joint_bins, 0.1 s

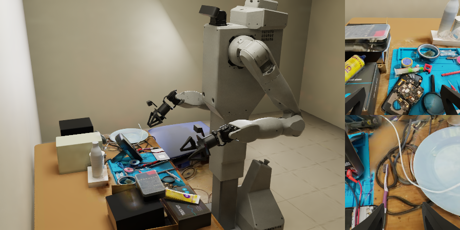R joints 24 1 9 129 -21 -54 -23, 432 -143 128, 74 5 -68, -9 -98 -17, 45. L joints -35 9 20 -128 15 26 11, 417 372 178, 94 0 -33, 0 -100 0, 89. Camera 966 1697 884, -32 -88 -34, -94 34 0

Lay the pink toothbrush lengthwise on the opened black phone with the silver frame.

126 123 137 122 125 140 121 100 126 130 135 129 132 128 132 253
